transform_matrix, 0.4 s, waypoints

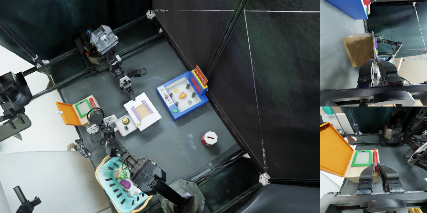R -157 137 112, 0 94 -34, 100 0 0, 5. L 43 97 95, 7 -100 0, 0 0 100, 4. Camera -33 -301 1193, 15 26 -95, 86 -50 0
right matrix: 0.000 1.000 0.001 -0.157 0.336 -0.001 0.942 0.137 0.942 0.000 -0.336 0.112; gripper: 0.005
left matrix: 0.997 0.001 0.075 0.043 0.075 0.000 -0.997 0.097 -0.001 1.000 0.000 0.095; gripper: 0.004

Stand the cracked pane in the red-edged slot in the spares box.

right matrix: 0.000 1.000 0.003 -0.157 0.333 -0.002 0.943 0.137 0.943 0.001 -0.333 0.104; gripper: 0.000
left matrix: 0.997 0.000 0.075 0.044 0.075 0.001 -0.997 0.097 0.000 1.000 0.001 0.095; gripper: 0.000
